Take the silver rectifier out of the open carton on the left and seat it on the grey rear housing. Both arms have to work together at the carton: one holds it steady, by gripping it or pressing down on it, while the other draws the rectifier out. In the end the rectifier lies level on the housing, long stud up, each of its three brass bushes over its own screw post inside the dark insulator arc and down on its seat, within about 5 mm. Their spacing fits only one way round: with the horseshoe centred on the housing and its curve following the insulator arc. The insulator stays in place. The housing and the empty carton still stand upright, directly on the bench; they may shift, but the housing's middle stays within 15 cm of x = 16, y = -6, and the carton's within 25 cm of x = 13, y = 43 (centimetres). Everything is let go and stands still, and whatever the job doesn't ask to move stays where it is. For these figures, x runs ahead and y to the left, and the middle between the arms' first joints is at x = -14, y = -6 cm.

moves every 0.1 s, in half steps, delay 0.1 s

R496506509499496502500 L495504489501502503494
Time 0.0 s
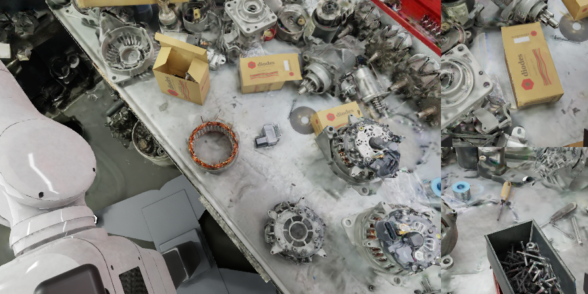C574 R587606167558555560573497432080e482599103 L489608373556583494491499400080e398578325

R492514519497492501500 L489508480503502507494
R493516524497490501500 L487510477504502508500
R490518525497490501500e500476500 L485508475504502508500e483460472
R491516523497490501500e497472501 L487508477503502507500e486452471
R489518519496492502500 L481516482504502512495
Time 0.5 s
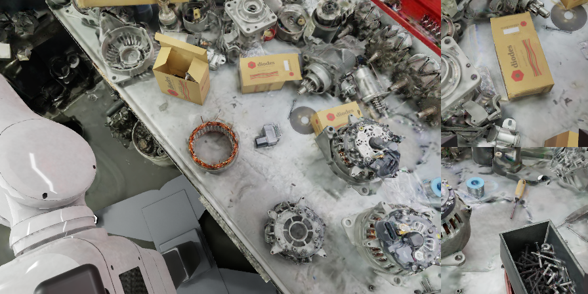C574 R585609172553556563578496438080e483597103 L486609368552585495488501401075e395574322

R491516520496492502500 L483518479504502512495
R490516525497490501500 L485514475503502509500
R489516527497488501500 L485512475503504509500e493458471
R489518524498490503500e506482502 L486510478504504508500e497450469
R491516523498490503500e506480502 L481516482504500512494
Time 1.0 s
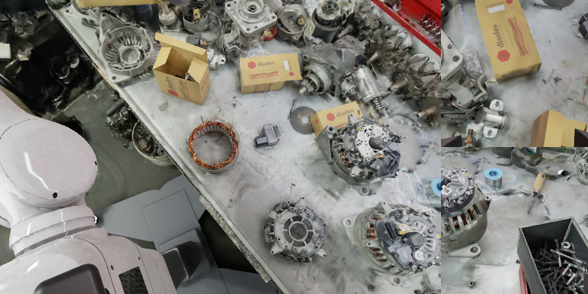C574 R583613178547559566583496444080e484595103 L483613362544590496485503401070e393566316

R490516522497490501500 L484516477502502511494
R490516525497490501500 L487516477502504511500
R489518524496490502500 L486516478504502512500e505460475
R489516524497490501500 L487514479504502512500e507456471
R489516524497490501500 L482516480504502515494
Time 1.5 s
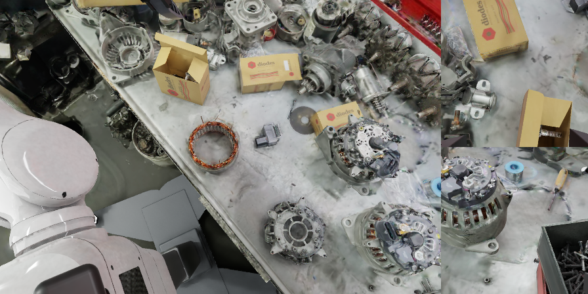C574 R580617183542561568587495451080e486593103 L480616356535594497483504402065e394559311

R489518524496490502500 L486518478504504512494
R488518525496490502500 L487518479504504512500
R488516525499490502500 L487518479503504514500e515466479
R487516523499490502500 L489516480504504512500e519460476
R487516523497490501500 L485518483504502515495
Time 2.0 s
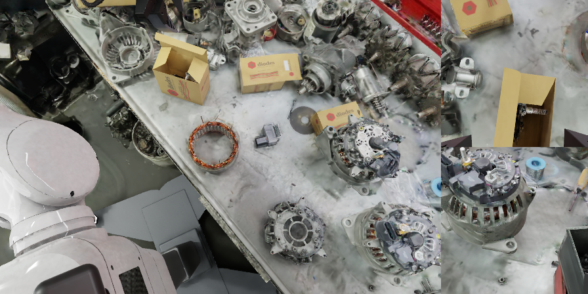C574 R578621189535563570591494460080e490592104 L476621350524597499479505402059e396552307

R486516524497490501500 L486520481503504517495
R486518524496488502500e515490503 L489522480503504517500
R486518524496488502500e517490504 L489522480503504517500
R490514522497490501500 L490520483503504514500e525468485
R489514524497490501500 L492516487502504511494e528468483
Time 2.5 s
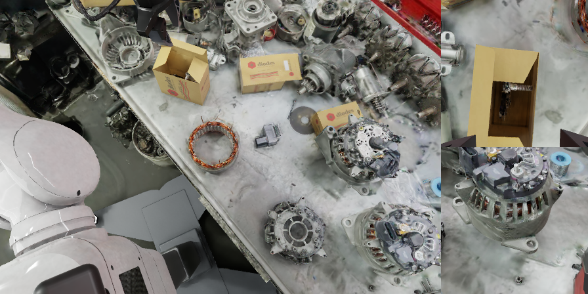C574 R575625194528565570594494467080e493591104 L474626346513599501475504403055e400548305

R486514524499490502500 L490516490504502512494
R485514526499490502500 L494516491502502511500
R486518524496490502500 L494514491500502510500
R485516521496490502500 L495512494502502508500e526478491
R485514521497490501500 L496512495502504508494e528476488
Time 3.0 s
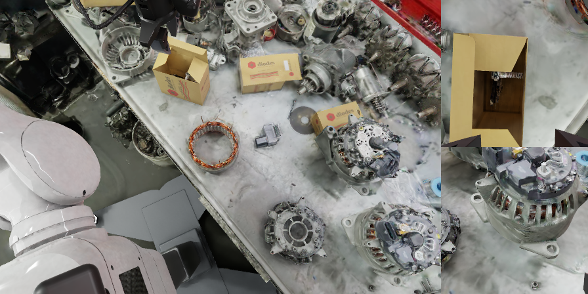C574 R572629199522567571597495475080e497592105 L473629344505600503473504404050e405543304

R487514523497490501500 L493512495502502511494
R483516525499488502500 L496512495500502510500
R483516525499488502500 L497512493502502508500
R485514521496490502500 L496512495500502507500e523482491
R485514521496490502500 L498510496500502507495e527480489
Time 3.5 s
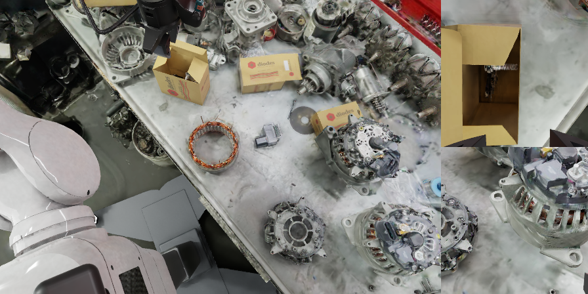C574 R569632204515569571599495484080e501593106 L473632343498600503470502405044e410540303

R484514523497490501500 L493510500502502508495
R484516523497490501500 L497510498503502507500
R483516525497488501500 L498512496503502507500
R485514521499490502500 L499510497500502507500e526486494
R485514521499490502500 L498508499499502504494e528484490
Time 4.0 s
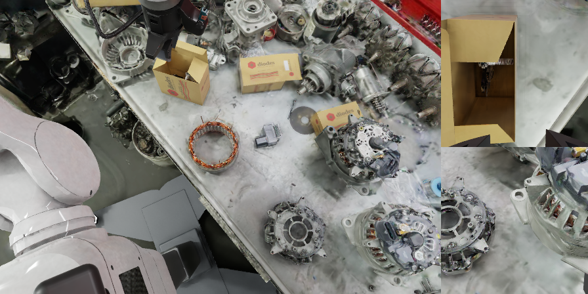C574 R565636210508571570600496493080e507594108 L472634342492600504468501405039e415537302

R484514520496490502500 L496504502502500504494
R481514524496490502500 L497506501501500506500
R483514525497488501500 L498506499
R484514520499490502500 L498504499
R485514519499490502500 L499504502501500503494
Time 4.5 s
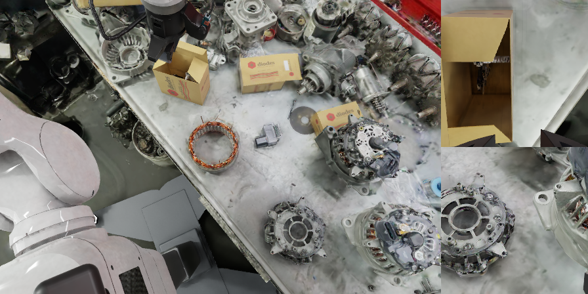C574 R561640215501573569600497502080e512596110 L472635342489599505468501405033e419535301

R484514520497490501500 L499506502501502506494e523490494
R484514523496490502500 L500506500e526488491
R484514520496490502500 L499506502
R490510515499494502500 L499504502501500503500
R492510512499494502500 L498506499501502506495
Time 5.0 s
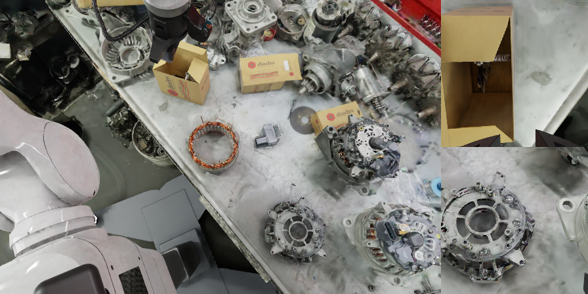C574 R558643219495574567600498510080e517598112 L472637342486599506467501406028e422534301

R489510512499494502500 L500508500501502506495
R488508514499494502500 L499508502
R489508512499494502500 L499504502
R489510512499494502500 Le514494493
R492510512497494501500 Le516492491
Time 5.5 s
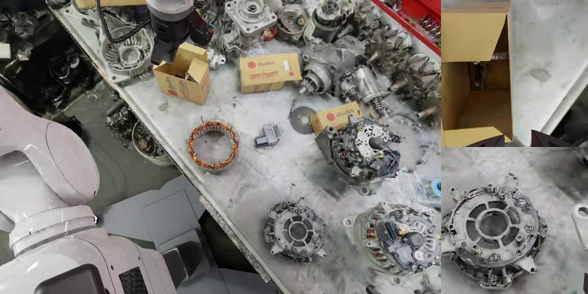C574 R556645222491575565599499515080e519599114 L472638342484599506466500406025e424533301

R493506510
R494504508500496500500
R493506507
R493506507499496502500
R492506509
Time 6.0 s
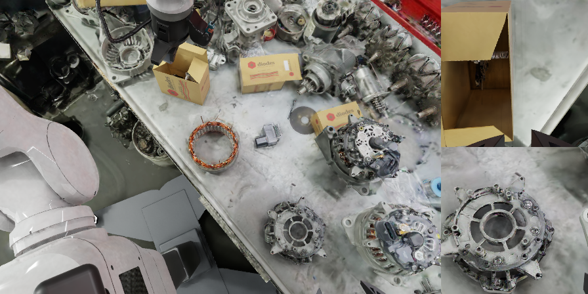C574 R554646224489576564598499518080e521600115 L471638342484599506466500406025e425533300

R495504507
R497504505500496500500
R493506507
R495504507
R494504505497498501500
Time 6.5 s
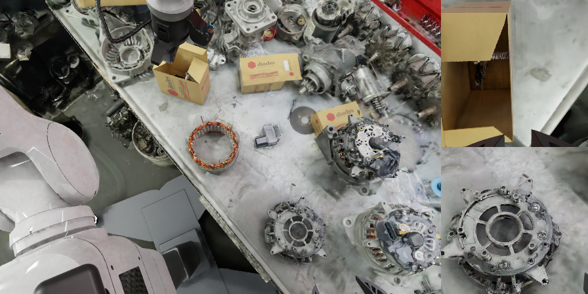C574 R553647225488576564598499519080e523601116 L471638342484599506466500406025e426533300

R493504507497496501500
R493502507 Le509496497
R494504505500496500500 Le511496495
R493504507
R495504507
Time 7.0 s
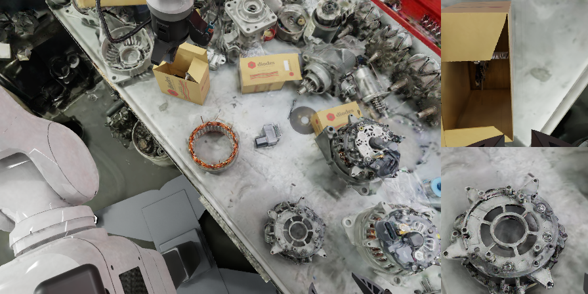C574 R552648227486577563598499522080e524601117 L471638342484599506466500406025e426532299

R497504505
R496502502
hold
hold
R493500510 L499512502
R486500520 L497522505
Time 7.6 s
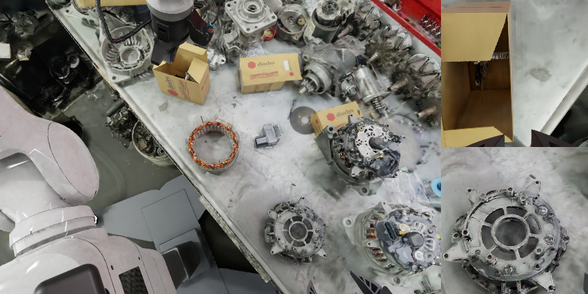C574 R551648228487577563598499522080e525602118 L472639343484599507466501406025e427533300

R482500526 L496528502498500503500
R482500526 L496528502
R482498526 L498528503
R482498526 L497528501
R484498528 L497530498
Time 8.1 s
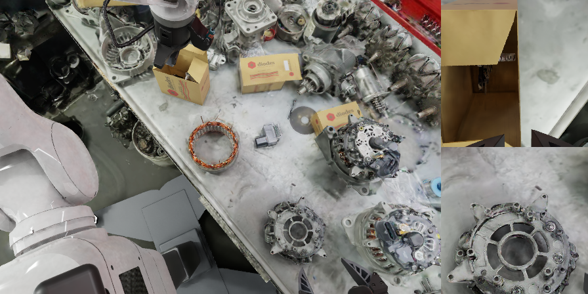C574 R548648234486577563598500522080e528603121 L471645345483598507466501406025e429534304

R483498525 L498530496
R482498526 L498530496
R482498526 L498530496
R482498526 L498530496497498501500
R483498525 L499530494
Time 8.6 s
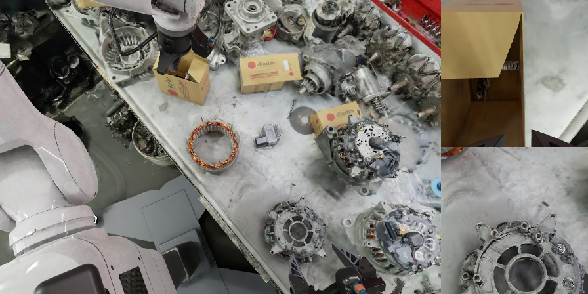C574 R544648241486577563598500522080e533605125 L471653345483598506467500406025e430537309

R482498526 L499530494
R482498526e518492520 L499528494
R482498526e518488520 L497530493
R484500523 L499530494
R483502525 L499524494499500502489
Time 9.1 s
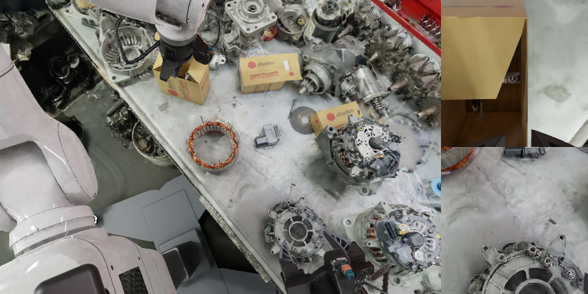C574 R540648246486577563598499522080e536605130 L471659345483598506467500405025e431540312

R482500526 L499518494500500500489e512502503
R480500525 L499516494498500499494e512500503
R482498526e517488521 L496516495
R482498526e519484522 L499510497499500502486
R484500523 L499504497499500502486
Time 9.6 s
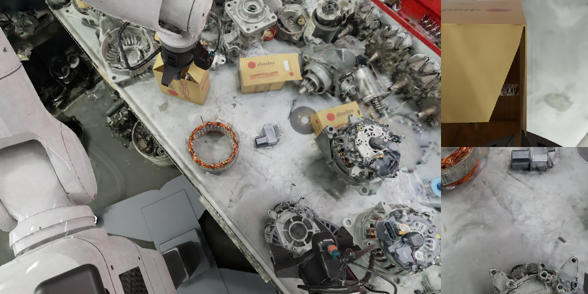C574 R536648254486577563598499522080e541605136 L470663345483598506467500405002e433541314

R481502524
R481500524
R480500525e516482526
R482500526e516476526
R484502523
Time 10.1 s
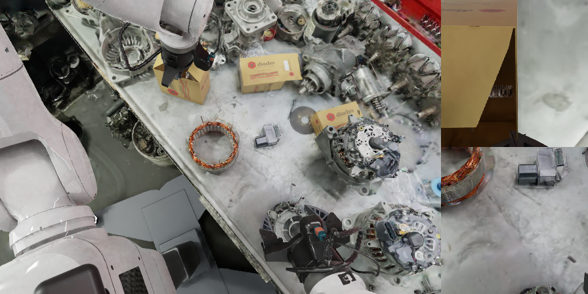C574 R532649260486577563598499522080e544603142 L470663344483598506468500405002e433541314

R486500524
R486500524 L499498502500508500499
R485500526502498501500e514474526 L496496502500516500499
R485500526e514466526 L493494503500518500499
R490502522 L494494501500516500499
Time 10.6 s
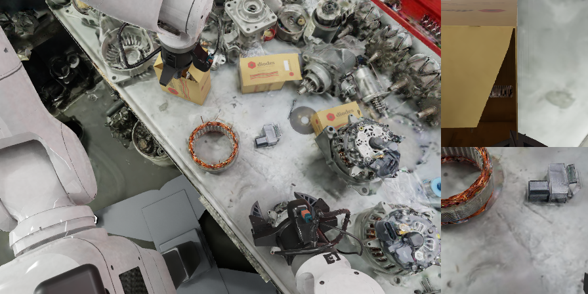C574 R528649266485576563597500523080e547600148 L470662345484598507458499409002e433540313

R486502524 L492496504500516500499
R485502526502498501500 L491496506500518500499
R485502526e509476526 L489496505502518501499
R485500526e508468524 L489496505502518501499
R487502523501498498500 L489498505500518500499
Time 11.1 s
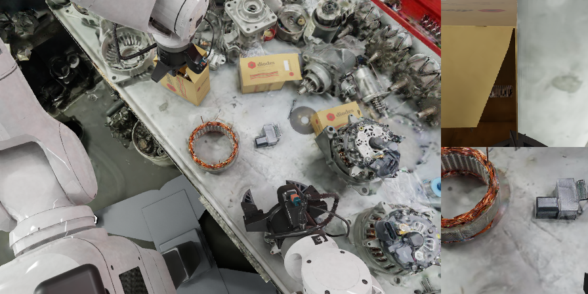C574 R524649272484575564597500524080e550597155 L468662347485598510443500418002e432539311

R484502523 L488498507500518500499
R486502524503498502500 L487498505500518500499
R485502526e505480525 L488498507500518500499
R488502525e505474528 L488498507500518500499
R487502523501498498500 L488500507500518500499
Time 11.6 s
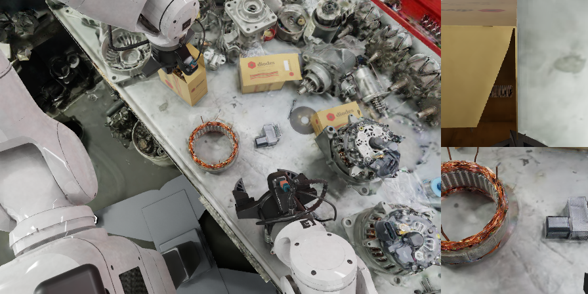C574 R520650278483574565597501525080e551594161 L466661348487598512431500428002e430538310

R484502523 L488500507500518500499
R486502524503498499500 L488500507500516500499
R485502526 L490500508500516500499
R485502526503498502500 L491500506500518500499
R482502526e501490527 L491500506503518499499
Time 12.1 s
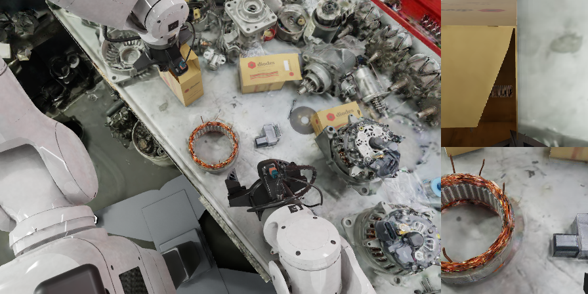C574 R516650284481573566596501527080e552593167 L463662350489598513420499440002e429537308

R485502526504500501500e501488527 L491500506503518499499
R486502524 L493502503500518500499
R484504523502498501500 L493502503500518500499
R483504525 L494504501500516500499
R486504524503498499500 L494504501500516500499
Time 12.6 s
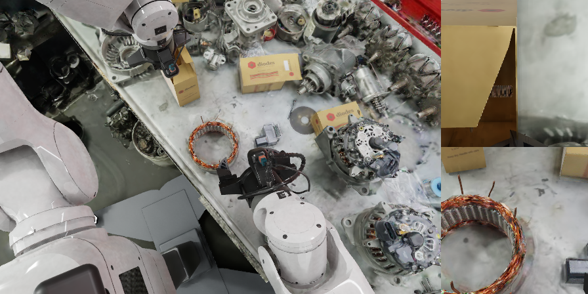C574 R512651290480571567596501528080e553593174 L462662351491598516411500454002e428537308

R483502525504498501500 L497502501500510500515e489504502
R485502526 L498500499500502500515e489504502
R485502526503498502500 L501500498498500499510
R483502525
R486504524503498499500 L498488499
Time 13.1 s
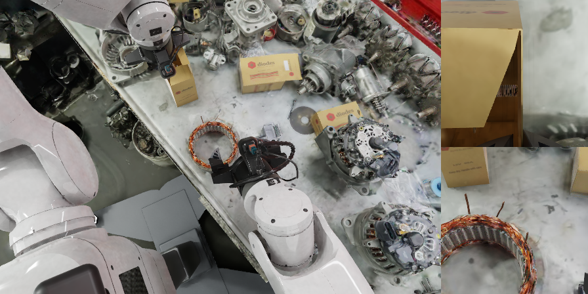C574 R508652296478569569596501529080e552595180 L461662352492598516409500458015e426537307

R482502526504498501500 L499478497
R483504525 L500470500
R484504523503498502500 L500470500
R483504525 L500478500500508500500
R485506526504498501500 L497488501500516500500
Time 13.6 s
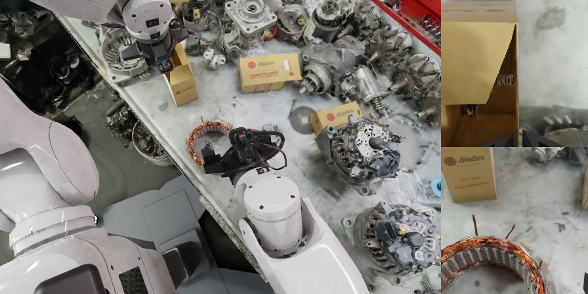C574 R503654302477567570595501531080e552597186 L461657351493598516408499460015e424535304

R483504525 L496492499497518501500
R484506523502498501500 L498492496497518501500
R483506525503498502500 L497492501497516501500
R483506525 L498492499497518501500
R483508522503498502500 L497492501500518500500
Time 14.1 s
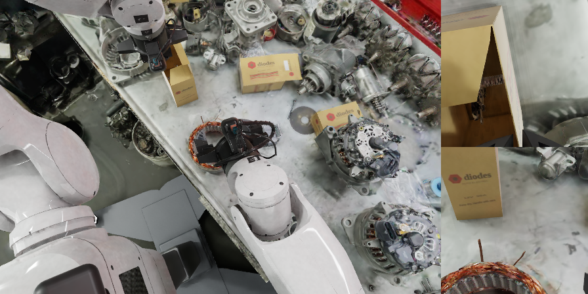C574 R499655308475565572595501532080e550599192 L461655351494599514403497477015e422535302

R483506522 L499492502498516499500
R485510521503498499500 L498494499497518501500
R483508525504498501500 L499494502497518501500
R483510522503498502500 L501494498497518501500
R483508522503496502500 L500494500498516499500
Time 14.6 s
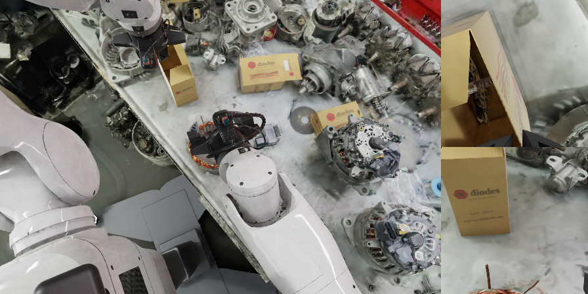C574 R494657314472562574594501535080e549602198 L460653351496599513400496495015e419535301

R484508523 L500496500498518499500e477508501
R484510523504498501500 L501496498498518499500e478510504
R483510522506498502500 L504496498498518499500
R484512520 L503496499498518499500
R484510523504498501500 L501496498496518499500
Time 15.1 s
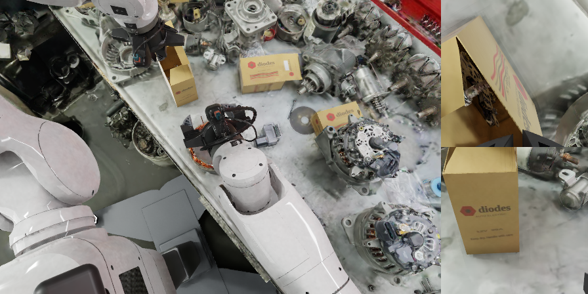C574 R490659320470559575593501537080e546605203 L460652351498599512401496513015e415536301

R484510523506496502500 L502496501498518499500
R484512520 L503496502498518499500
R485512521503498502500 L502498497498516499500
R483510522506498502500 L502498501498516499500
R485514521504498501500 L502498497496518499500
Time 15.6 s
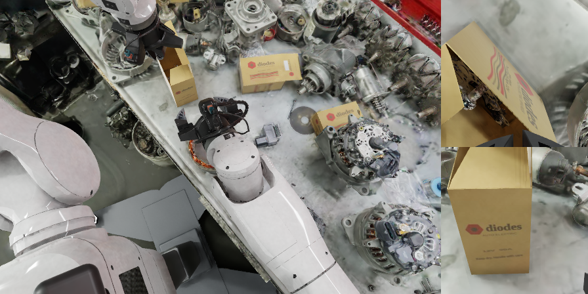C574 R486662324467555577592501539080e544608207 L460651351499599511404496528015e413538302

R484514520504496501500 L504498501498518499500
R484514520 L504498501498518499500
R492508512 L503500499498510499500
R490506510503498502500e494516505 L504500501499514497500
R492508516e491520506 L504498501498522499500
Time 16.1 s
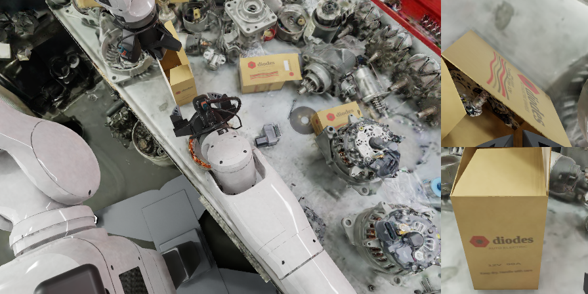C574 R483665329465553578591500541080e541611211 L461651351501599510410497544015e409541303

R489510517503498502500 L506498499498522499500
R490506515 L506500502498522499500
R492508512503500499500 L507500500497520498500
R490508510 L507500500498518496500
R492508509502498501500 L506500502499516497500
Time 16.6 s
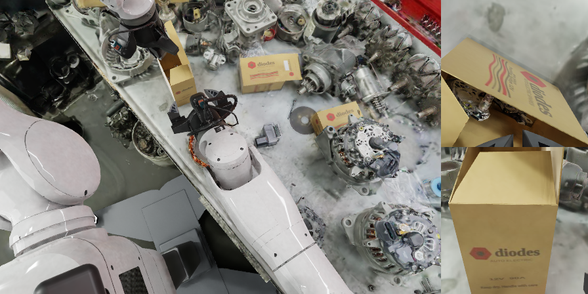C574 R480667332464550578591500542080e539614213 L462650352504600508420498561015e404545306

R496506509 L507500500498516499500
R497506508 L507500500498516499500e499504504
R494506508 L507500500499516497500e502500501
R494506508 L501500503500516500500
R495504507 L502502501500512500500
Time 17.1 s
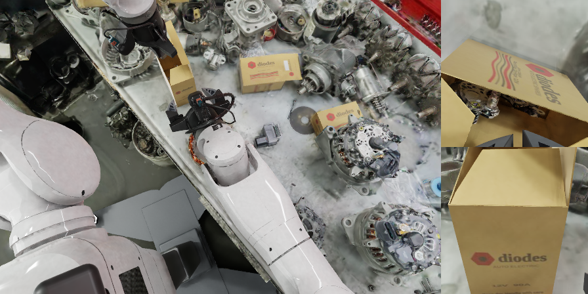C574 R479668333463550578591500542080e538615215 L463650352505600508430498571015e402547307

R495504507 L507502500498516499500e502502504
R495506507 L507504500498524499500e501504506
R497504505 L502504504500520500500
R497504505 L506504499498518499505
R495504507 L509502501498520499505e501504506
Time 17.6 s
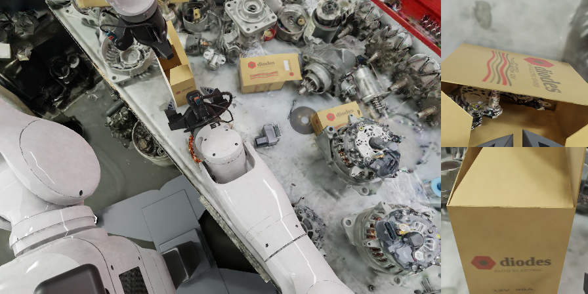C574 R478669335463550578591500542080e536616217 L465651353508600506445499584018e401550309

R495504507 L509502501499516497500e513490499
R495504507 L501504503500516500500
R495506507 L502504501500520500500
R497506505 L507504500498514499500e517488500
R498502503 L504502501e523478494
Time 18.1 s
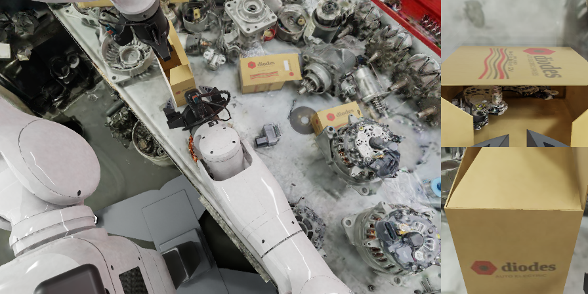C574 R477670336463550578591500542080e535616218 L467652353510599504458500591020e401550310

L491502503
hold
hold
hold
R498504511 L500504500
R495508521 L500508500
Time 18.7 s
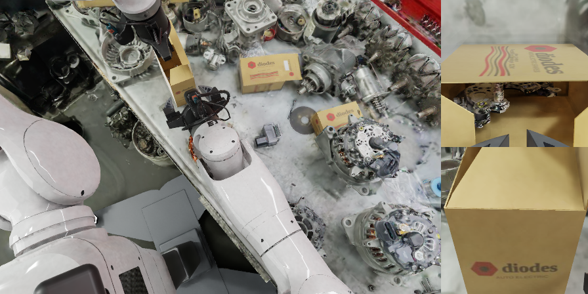C574 R476671338463550578591500542080e534617219 L466652354509599504458500591020e405547309

R491508523 L502510501e529476493
R493508522 L500512500e540468491
R492508519 L492512502
R493508517 L496512499
R493506514 L500510500e532480495
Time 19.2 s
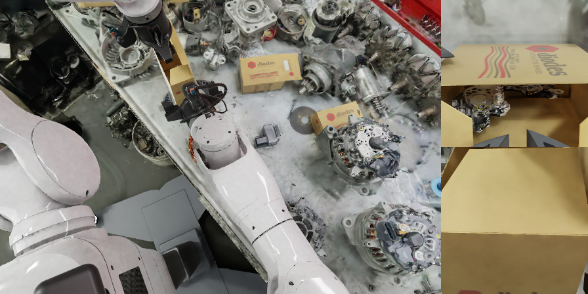C574 R475673343463550578591500542080e530618223 L467655354510599504458500591020e410544309

R495506511 L501512498e539476493
R496504509e491516503 L493512500
R496504509e491516503 L497512498
R496502509502502501494 L501510498
R496502509500502500494 L501512498e522490500
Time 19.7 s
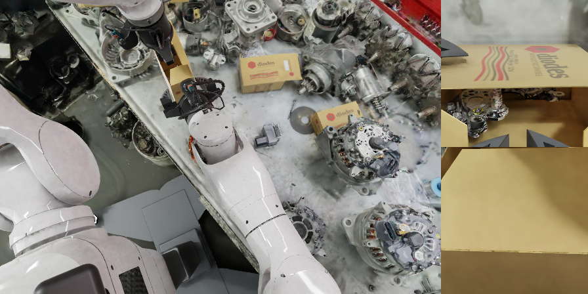C574 R474674345463550579591500542078e528620224 L467657354509599505457500590020e415542309

R497502505500500500460 L501512498e526488498
R499500502500500500460 L495512497
R502500501500500500460 L502506489
R500500500500500500460 L505502482
R500500500500500500460 L506500480
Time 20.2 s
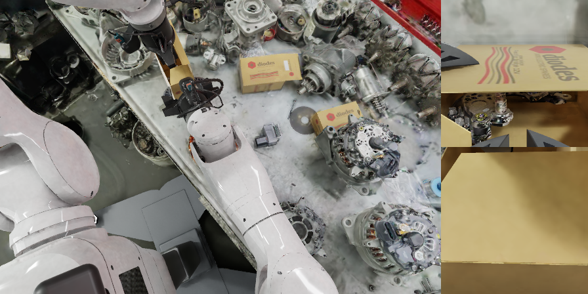C574 R473674345463550579591500542067e527620225 L468659352509599504457500590020e418540309

Re498512496 L507498486
Re498514496 L506494487e511488488
L507492483e513486485
L505494482
L504496481
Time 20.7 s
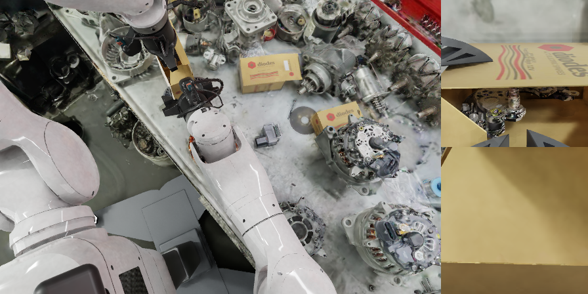C574 R473674345464550579591500542067e527622224 L469657351509599506457498590020e419538306

L504498481
L505498479
L503496488
L503496492
L504496491
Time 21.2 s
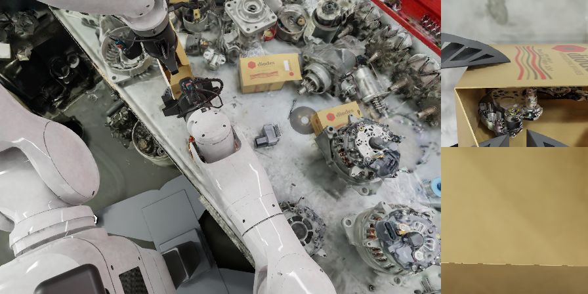C574 R473674345463550579591500542067e527622224 L470656348509599504457500590020e420537305

Re498512496 L502496489e511490488
Re498514496 L501496491e512488486
L500496490
L502496489
L502496489
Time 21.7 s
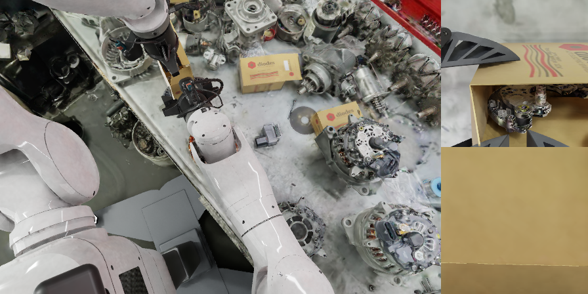C574 R473674345463550579591500542067e526623224 L471655345509599504457500591020e421535303

L502496489
L502498494
hold
hold
hold
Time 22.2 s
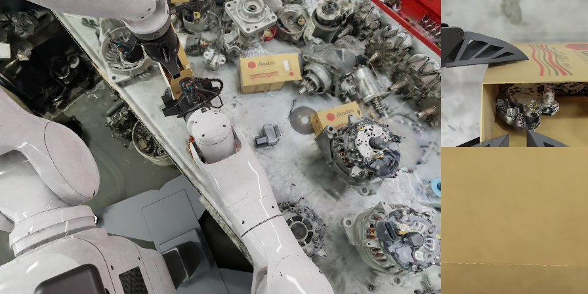C574 R473674345463550579591500542067e526623224 L471654345509599504458500591020e421535303

L493506507497500498500
L487510515495500497500
L487512523493498495500
L493508514
L495514511498498496500
L494520513495500497500
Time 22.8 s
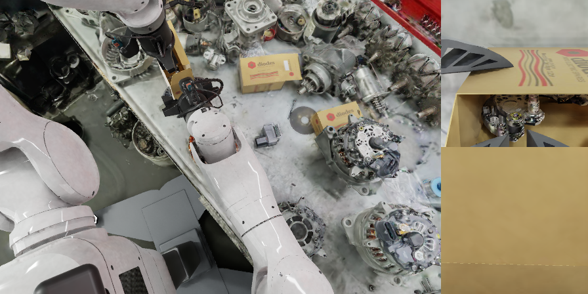C574 R473674345463550579591500542067e526624224 L468657348512599501457504590020e419538306

L491524513492498497500
L494518508495498497500
L496518502495500497500
L498522503
L496524502495498497500
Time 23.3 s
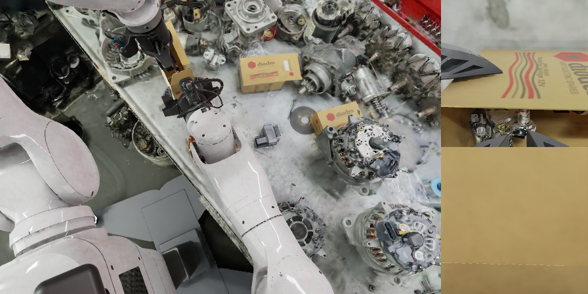C574 R473674345463550579591500542067e526624224 L467662350515599496457510590020e418541310

L496522502
L496514502
L499512502498500499500
L499514502
L498518499496498499500
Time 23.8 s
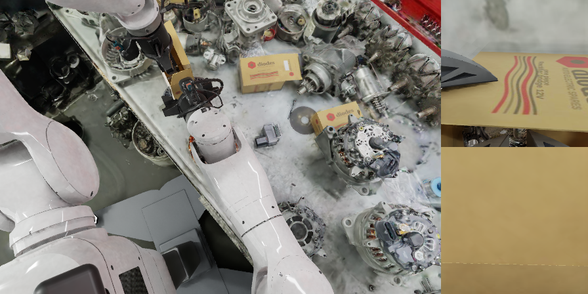C574 R473674345463550579591500542067e526624224 L467666350517598494457513589020e418544313

L498516499
L498514499
L499512502498500499500
L499512502
L498510499
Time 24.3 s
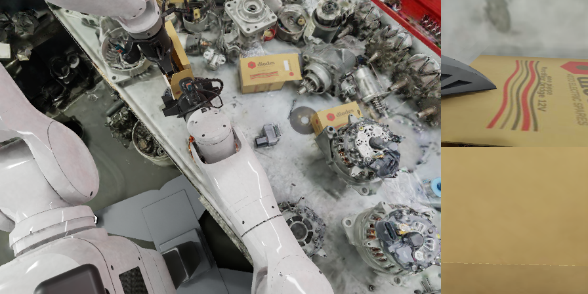C574 R473674345463550579591500542067e526624224 L467668350517598493457514589020e418545315

L500508500503498492494
L502510501505498486494
L504510498506498485500
L506510499507496486500
L502506497504498491500
